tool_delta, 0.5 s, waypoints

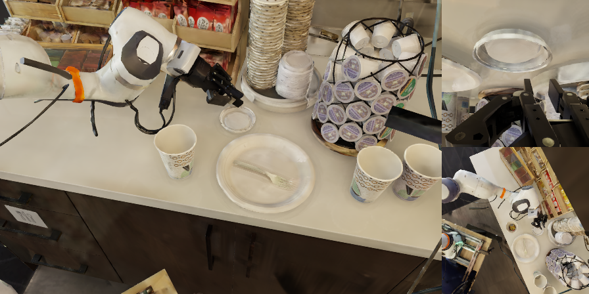R 39 636 684, 78 63 -6, 6 3 100, 25. Camera 691, -1 77 63, 100 1 0

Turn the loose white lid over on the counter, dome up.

R493507495500498503501
